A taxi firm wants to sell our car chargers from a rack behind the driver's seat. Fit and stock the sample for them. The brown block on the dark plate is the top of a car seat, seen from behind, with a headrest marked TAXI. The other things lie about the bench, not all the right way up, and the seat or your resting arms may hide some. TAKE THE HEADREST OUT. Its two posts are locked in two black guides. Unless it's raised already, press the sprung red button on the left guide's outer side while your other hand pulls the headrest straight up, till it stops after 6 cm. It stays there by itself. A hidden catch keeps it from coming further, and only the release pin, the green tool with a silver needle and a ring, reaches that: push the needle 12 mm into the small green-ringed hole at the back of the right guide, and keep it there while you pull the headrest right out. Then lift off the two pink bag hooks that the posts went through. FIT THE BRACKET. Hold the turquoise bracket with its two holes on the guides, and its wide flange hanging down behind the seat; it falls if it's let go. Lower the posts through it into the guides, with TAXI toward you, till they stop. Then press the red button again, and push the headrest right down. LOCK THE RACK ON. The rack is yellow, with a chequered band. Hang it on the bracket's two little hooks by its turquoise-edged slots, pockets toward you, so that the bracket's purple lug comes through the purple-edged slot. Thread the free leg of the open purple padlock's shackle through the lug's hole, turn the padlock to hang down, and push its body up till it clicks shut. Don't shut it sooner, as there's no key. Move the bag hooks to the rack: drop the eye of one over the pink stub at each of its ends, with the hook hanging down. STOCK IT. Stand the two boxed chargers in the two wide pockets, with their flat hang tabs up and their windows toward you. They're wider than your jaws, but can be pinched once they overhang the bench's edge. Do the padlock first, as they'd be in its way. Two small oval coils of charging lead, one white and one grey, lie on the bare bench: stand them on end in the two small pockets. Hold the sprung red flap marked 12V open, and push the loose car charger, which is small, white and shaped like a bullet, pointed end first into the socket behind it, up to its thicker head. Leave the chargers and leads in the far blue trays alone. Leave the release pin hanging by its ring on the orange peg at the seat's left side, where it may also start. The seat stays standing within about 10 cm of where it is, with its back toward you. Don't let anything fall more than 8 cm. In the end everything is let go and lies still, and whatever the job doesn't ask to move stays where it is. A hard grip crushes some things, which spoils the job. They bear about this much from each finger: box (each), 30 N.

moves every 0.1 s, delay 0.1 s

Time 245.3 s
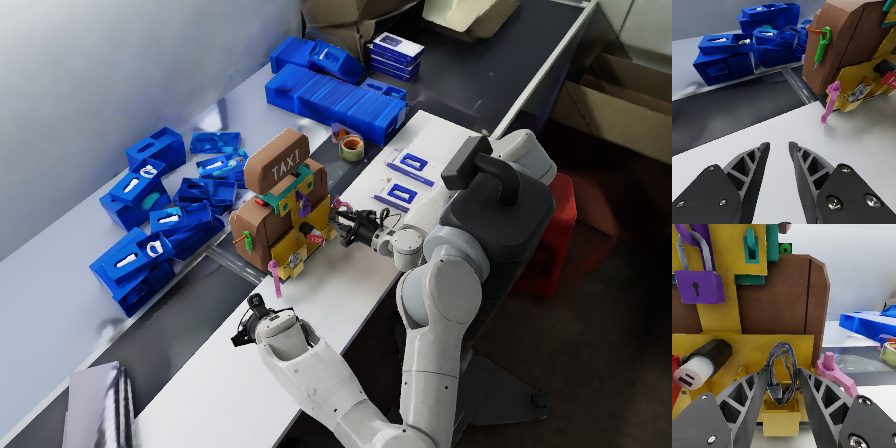C551 R497784489422514560561500579032e593744506 L450770398463571561586500552022e528716303

R500506499
R501505500
R501504499
R501504499499500499490
R500505499
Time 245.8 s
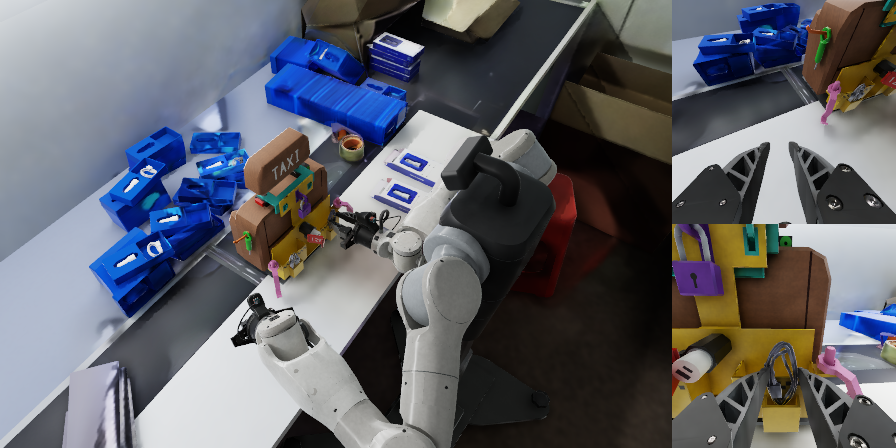C551 R497786489422514560561500579032e592744505 L450770398463571561586500552022e528716303

R500505499
R500504500
R500504500
R500505500
R501506499499500499490
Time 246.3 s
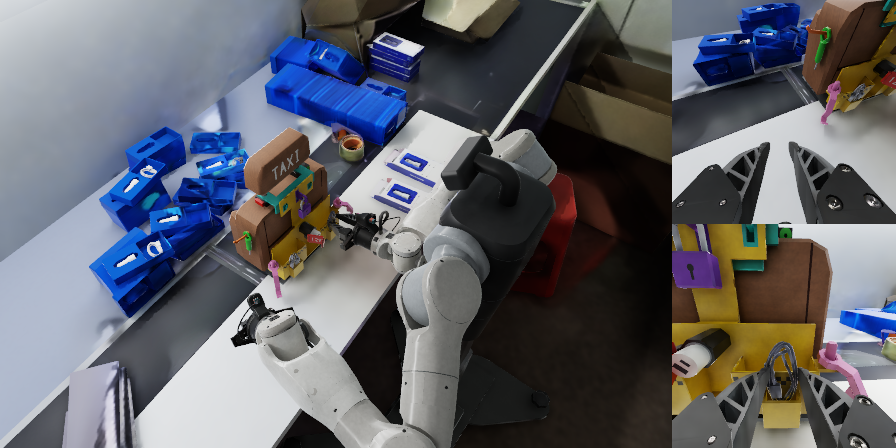C551 R496788489422515560561500579032e592745505 L450770398463571561586500552022e528716303

R501505499e495498501
R500505499e495498501
R499504500500500499490
R500503500
hold
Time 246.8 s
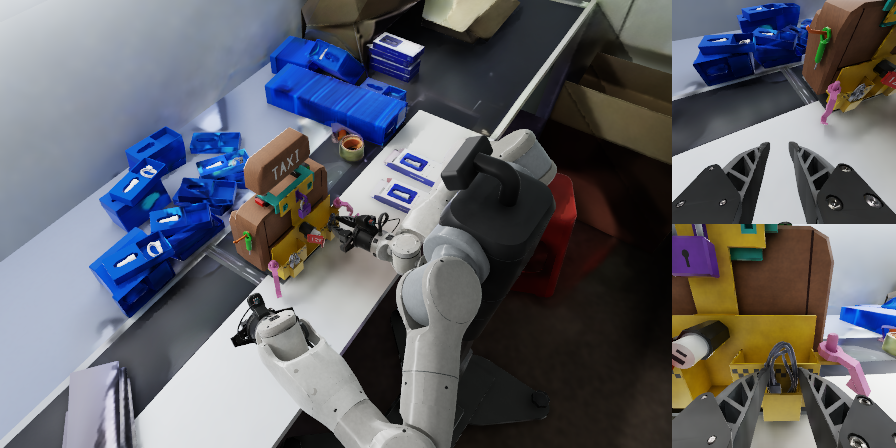C551 R497790489422517560561501579032e591744505 L450770398463571561586500552022e528716303

hold
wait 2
R500501500500500500540
R500501500500500500540
R500500500500500500540
R500500500500500500523
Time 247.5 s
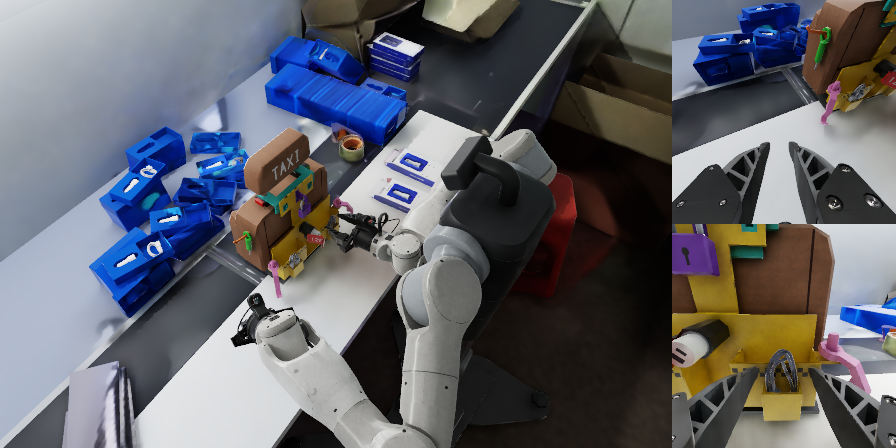C551 R497790489422517560561500579073e591744505 L450770398463571561586500552022e528716303

R500500500500500500509
hold
hold
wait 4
R502500498
R504499497
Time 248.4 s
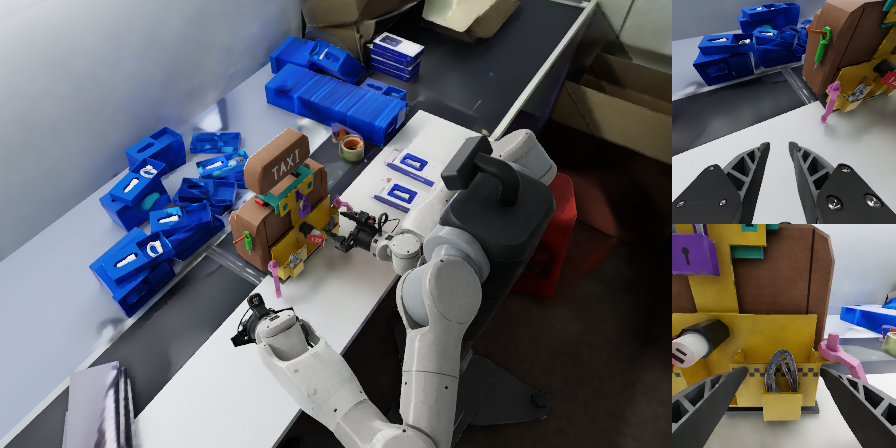C551 R497790489422517561561500579082e592745505 L450770398463571561586500552022e528716303

R513497490
R521496485
R527499489499496496500
R528499495500492493500
R527498508502485487500
